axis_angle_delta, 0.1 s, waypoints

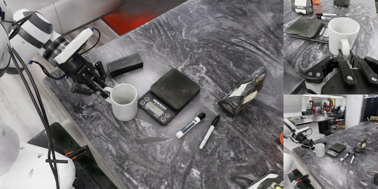R 315 97 58, 23 -84 -49, -96 -27 0, 18. Camera 45 -351 779, 39 42 -82, 72 -69 0

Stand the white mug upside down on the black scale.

position: -0.2 0.8 4.5; rotation: 0.94 0.11 -0.33 0.5; gripper: 0.0
